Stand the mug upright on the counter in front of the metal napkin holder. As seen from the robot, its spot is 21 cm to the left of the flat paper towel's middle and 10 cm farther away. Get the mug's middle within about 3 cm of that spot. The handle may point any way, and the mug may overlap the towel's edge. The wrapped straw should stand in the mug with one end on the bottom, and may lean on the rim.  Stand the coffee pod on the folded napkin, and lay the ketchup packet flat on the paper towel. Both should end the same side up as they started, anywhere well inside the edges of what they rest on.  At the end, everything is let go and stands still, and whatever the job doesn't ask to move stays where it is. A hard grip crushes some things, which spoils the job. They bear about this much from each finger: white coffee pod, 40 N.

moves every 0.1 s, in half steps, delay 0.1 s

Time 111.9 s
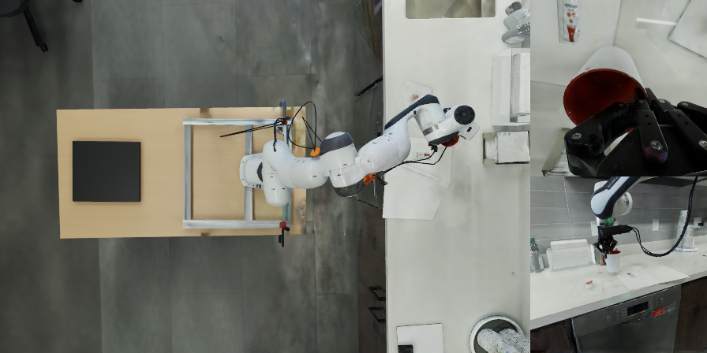C592 R684976287520598497487506599007e563881246

R511502535
R509502534
R509494526
R507492518
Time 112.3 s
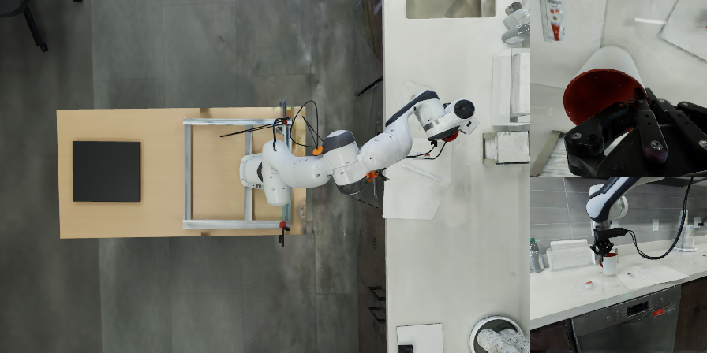C592 R685980292520598496487506599007e566884247

R508492512
R507494509
R507496509
R507498509
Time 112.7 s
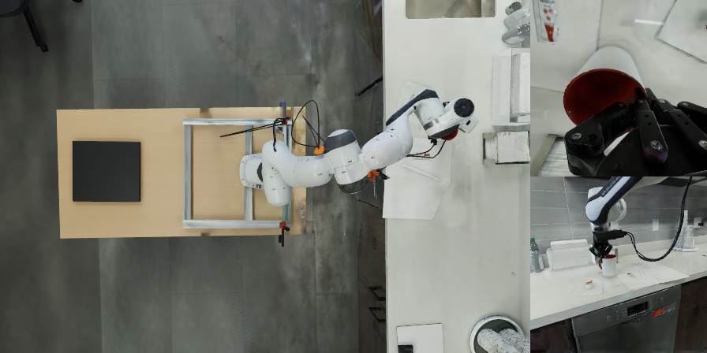C592 R685982292519598496487506599007e567885248

R509496510
R509492510
R509492510
R509492510
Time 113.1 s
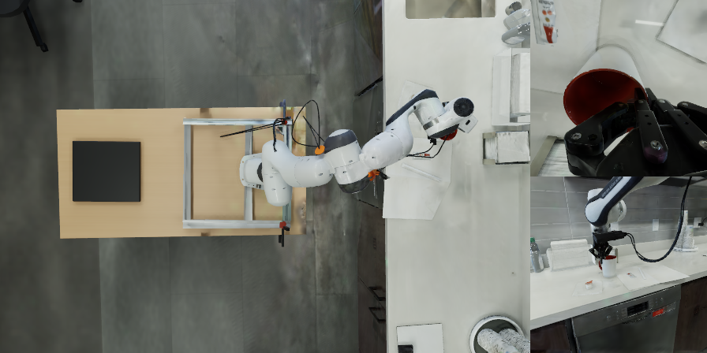C592 R685983292519598496488507599007e568886248

R509492510
R509492510
R507492509
R503492508
R499492506
R497492503
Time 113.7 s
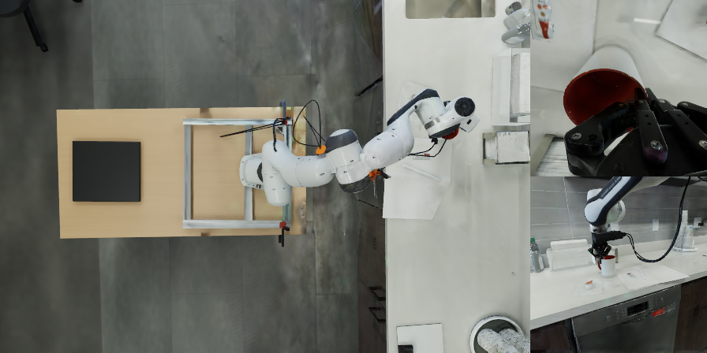C592 R687982293519598497488506599007e568887248

R494492498
R495494496
R495496496
R495498496
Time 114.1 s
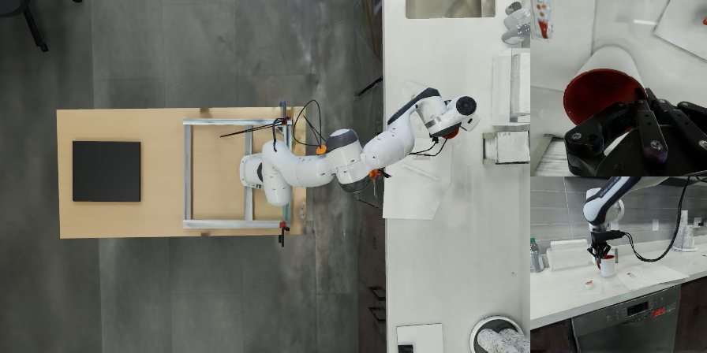C592 R686982294518598496488506599007e569887248

R495498496
R496498498
R496498498
R496498500
R496498500
R496498500
R496498498
R496498498
R496498498
R496498498
R496498498
R496498498
R496500498
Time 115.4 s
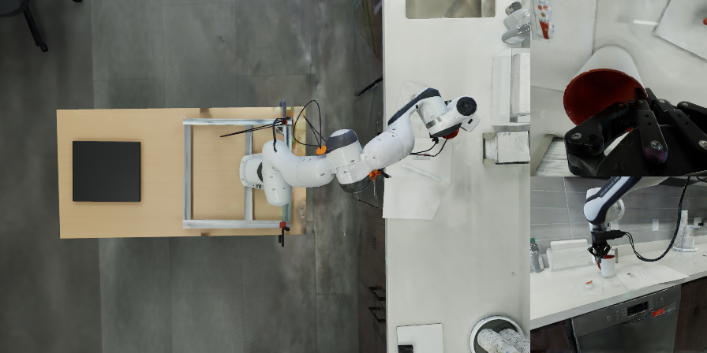C592 R686981294518598496488506599007e569887248

R496500498
hold
hold
hold
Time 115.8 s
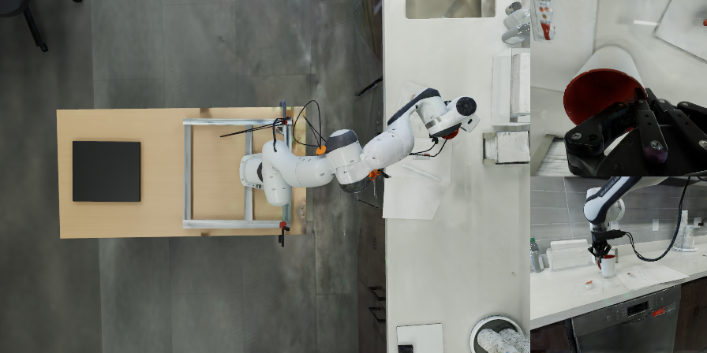C592 R686981293518598496488506599007e568887248

hold
hold
hold
R502500501500498500533
R502500501500498500533
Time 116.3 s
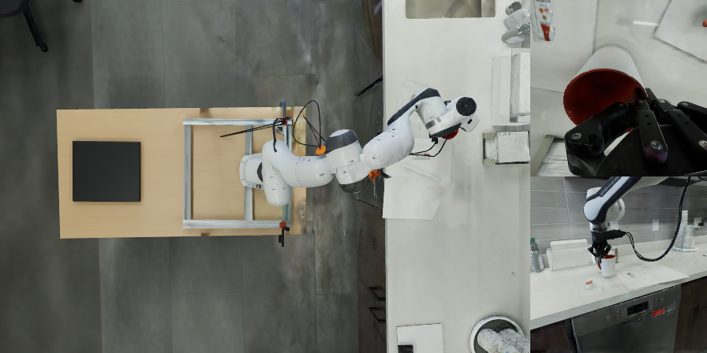C592 R686981293518598496488506599008e568886248

R502502501500500500531
R500506500500500500522
R500512500499500502512
R500514500
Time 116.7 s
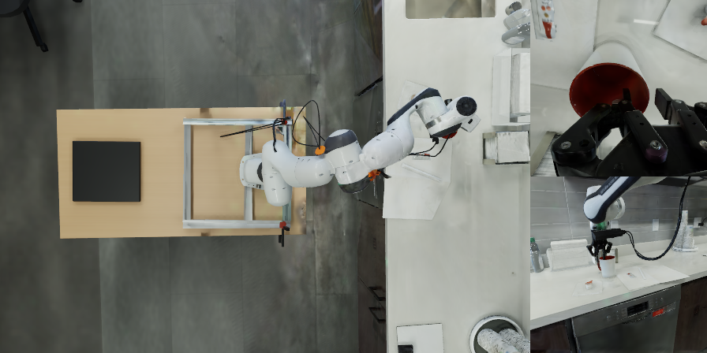C592 R686980293518598496487506599040e568886248

R500512500
R502510501
R504508502
R504506502
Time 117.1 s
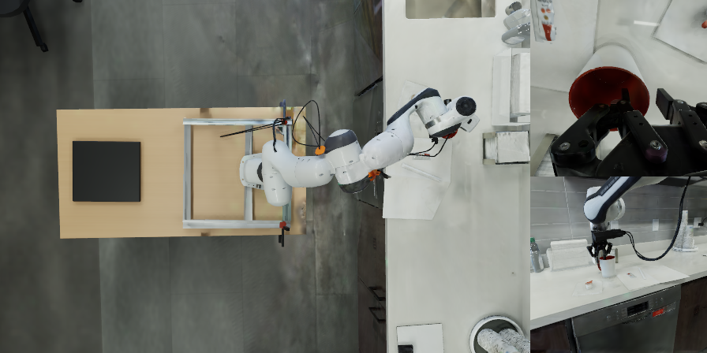C592 R685981293518598496487506599039e568886248

R504504502
R506500502
R506498501
R506470501
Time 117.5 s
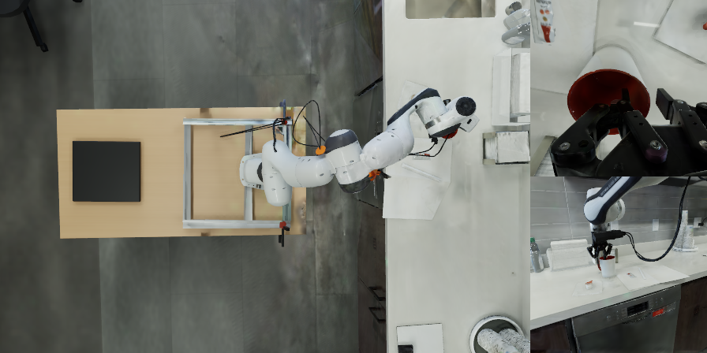C592 R685982293517598496487506599039e568886248

R506442501
R501422468501508503500
R495410437502516505500
R489430410504520506500
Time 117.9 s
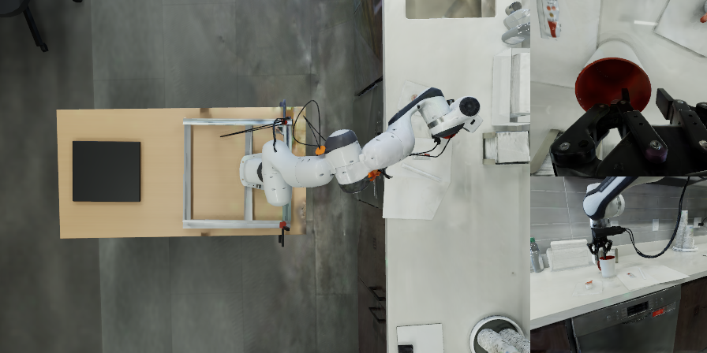C592 R687974291517599496491506599039e567885247

R487454394503522508500
R485480393503522508500
R483496423501516507500
R479500428501516507500
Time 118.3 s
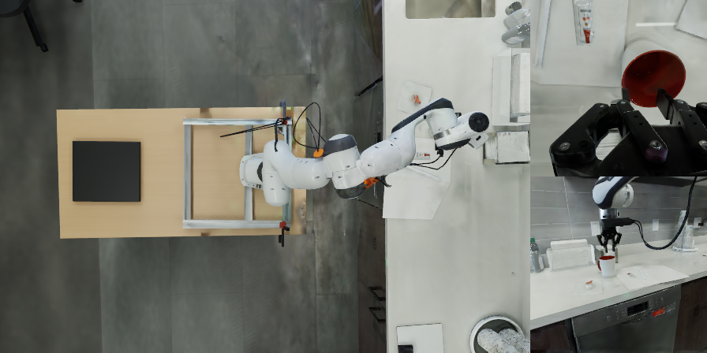C592 R688969275513599496502504600039e566883243

R475500426503518508500
R474496415503522508500
R476494429502518505500
R474492423502518505500
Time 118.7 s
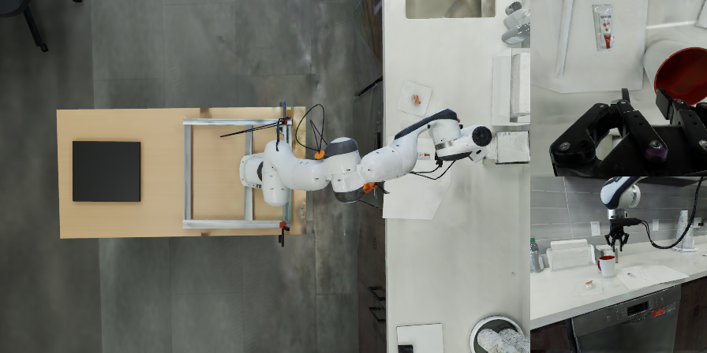C592 R687970266510599497509503600039e566883240

R473492421503520508500
R473492412503522508500
R476492431502518505500
R477496427502520505500
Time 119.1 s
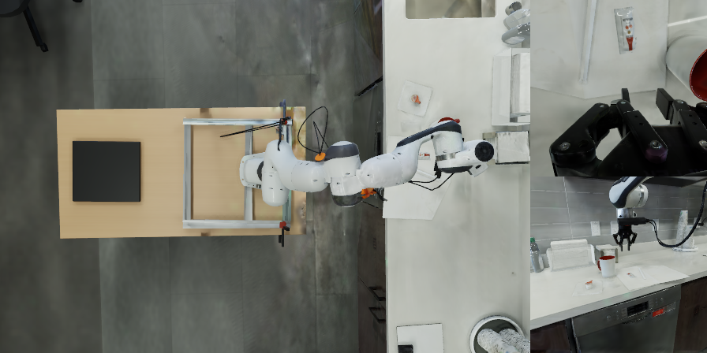C592 R687970253506600497518502598039e565882237

R475500426503522508500
R476502415504526511500
R479500434503522508500
R485514439502520505500
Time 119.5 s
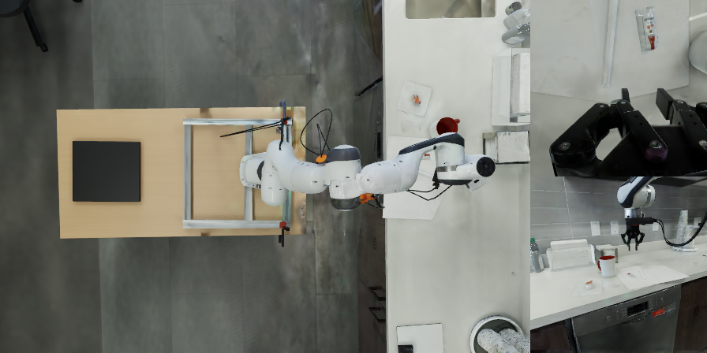C592 R685971240502600498528501596039e565882234

R488530447502520505500
R490552458502516505500
R490570467503512503500
R495580482502508501500
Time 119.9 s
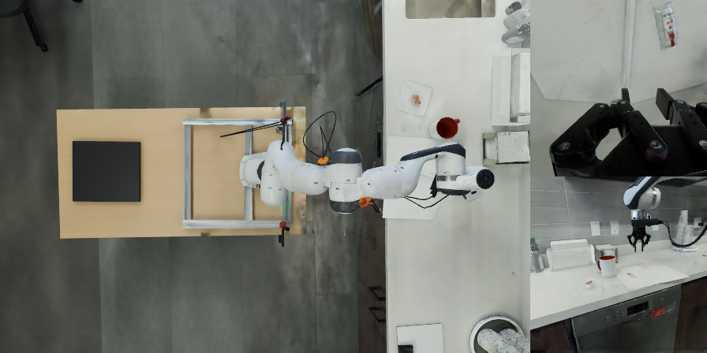C592 R683976232499600499534501594039e566883231

R500584491501506498500
R501582498500504496500
R502580501500504496500
R501556498500504496500
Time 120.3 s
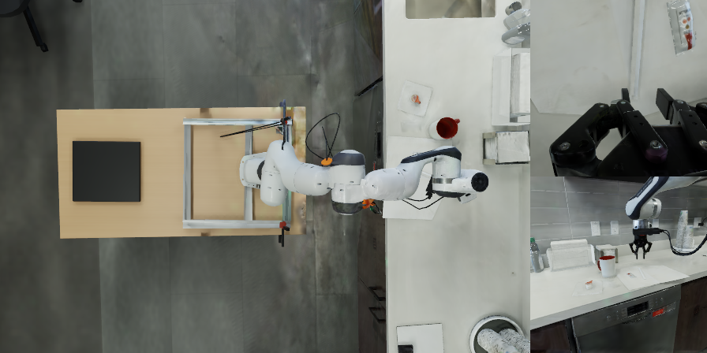C592 R683987231498600500534501594039e569886230

R501550498500504496500
R502542496498504495500
R502540496498504495500
R502534496497504497500
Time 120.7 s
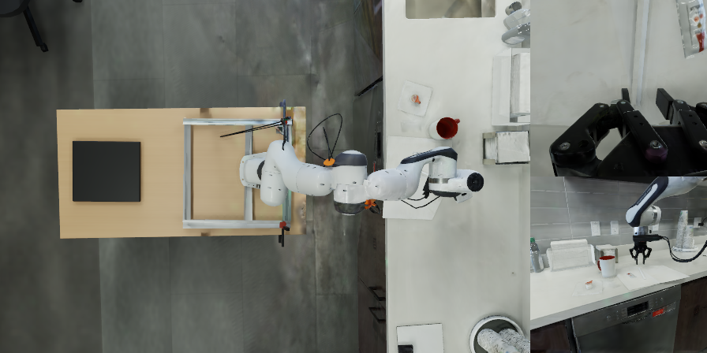C592 R683995232498600500534500594039e571888230

R502532496497504497500
R503528497498504495500
R503526497498504495500
R502524496498504495500
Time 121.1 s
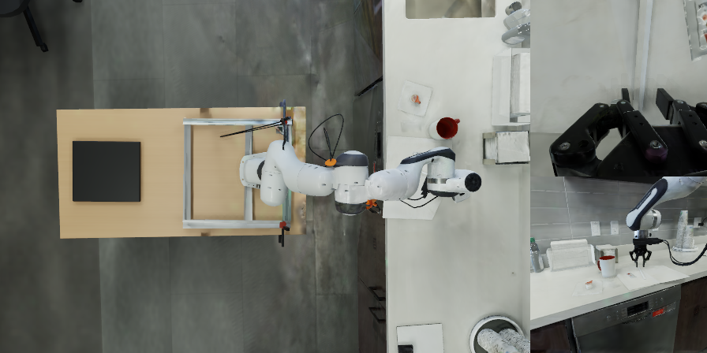C592 R683999232498600501535500594039e572890230

R502524496497504497500
R502524496495504496500
R502518496495504496500
R503512497495504496500
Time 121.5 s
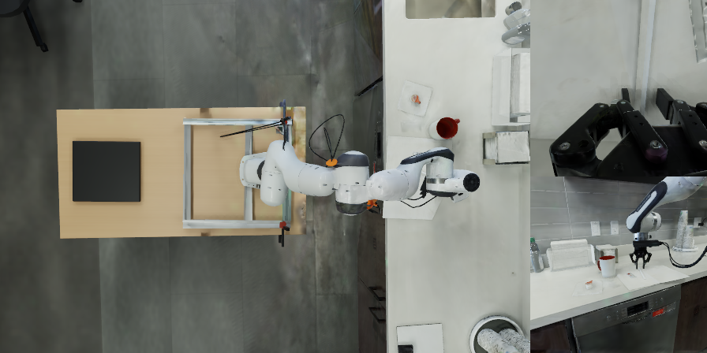C592 R683999232497600501535500594039e573891230

R502508496495504496500
R503504497496504494500
R503504497496504494500
R502504496495504496500
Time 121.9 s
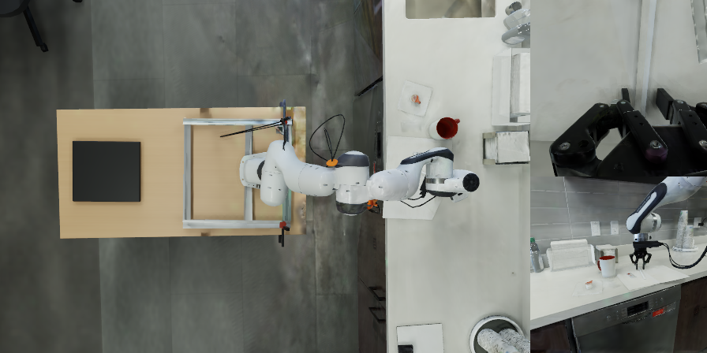C592 R683999232498600501535499594039e573891230

R497504497
R497502497
hold
R496496498
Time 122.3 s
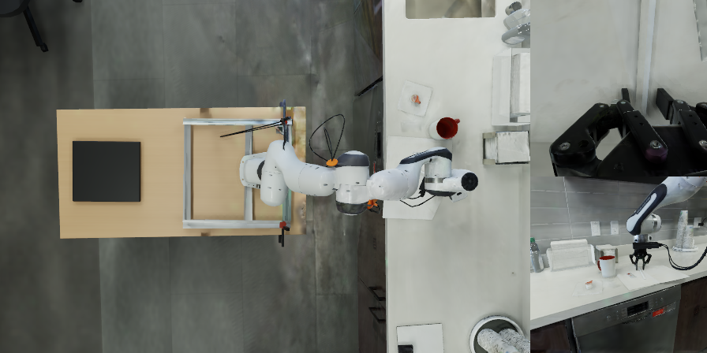C592 R683999231499600500537500593039e573891230

R496496498
R496496498
R496496498
R496496498
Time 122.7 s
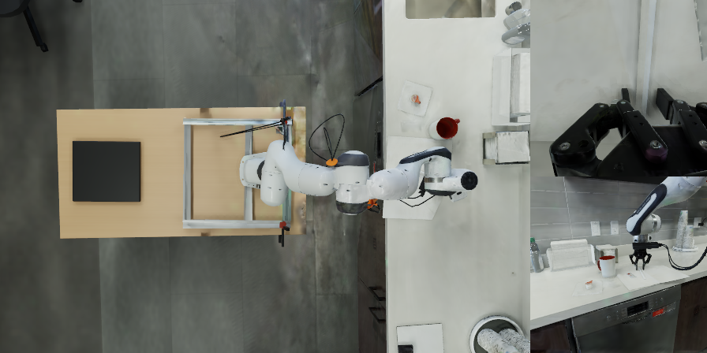C592 R683999231500600499537501593039e573891230

R498496499
hold
hold
hold
